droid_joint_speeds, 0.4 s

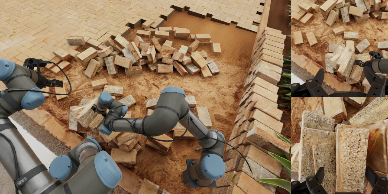R joints -22 -137 -81 -31 93 95, 411 308 306, 10 32 -94, -42 -84 -33, 88. L joints -45 -54 -111 -85 71 41, 375 455 716, 49 -1 -87, 1 -100 2, 88. Camera -140 -28 1360, 57 -2 -82, -1 -100 1

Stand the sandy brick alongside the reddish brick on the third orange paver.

[0.03, -0.07, 0.14, -0.28, 0.01, 0.06, 0.01, 0.00, 0.00, 0.00, 0.00, 0.00, 0.00, 0.00]
